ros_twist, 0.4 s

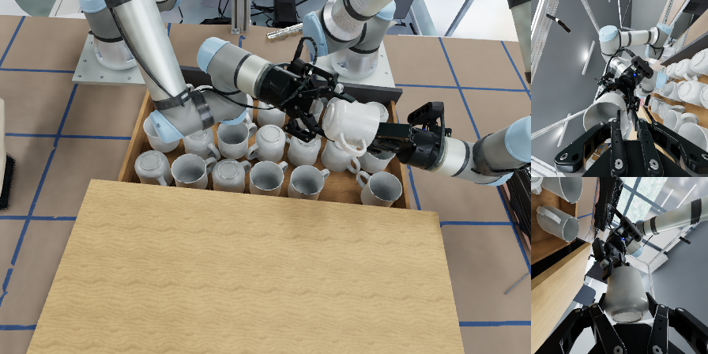R 480 196 310, 59 81 7, -39 20 90, 76. L 475 225 273, -15 -98 15, -33 -10 -94, 26. Camera 878 14 795, -49 7 -87, 2 100 7

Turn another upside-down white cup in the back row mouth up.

right_twist: {linear: {x: -0.001, y: 0.000, z: 0.001}, angular: {x: 0.00, y: 0.00, z: 0.00}}
right_gripper: {position: 0.036}
left_twist: {linear: {x: 0.000, y: 0.000, z: 0.000}, angular: {x: 0.01, y: 0.00, z: 0.00}}
left_gripper: {position: 0.000}
